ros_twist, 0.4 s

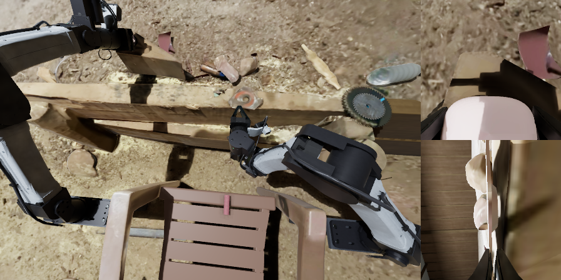R 391 -63 9, 100 0 -8, -8 -2 -100, 5. L 616 387 105, 76 0 -65, -1 -100 0, 65. Camera 60 1 564, 34 6 -94, 8 -100 -4

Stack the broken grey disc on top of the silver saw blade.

right_twist: {linear: {x: 0.001, y: 0.000, z: -0.003}, angular: {x: -0.01, y: 0.01, z: 0.00}}
right_gripper: {position: 0.000}
left_twist: {linear: {x: -0.002, y: -0.002, z: 0.004}, angular: {x: 0.00, y: -0.01, z: 0.00}}
left_gripper: {position: 0.088}
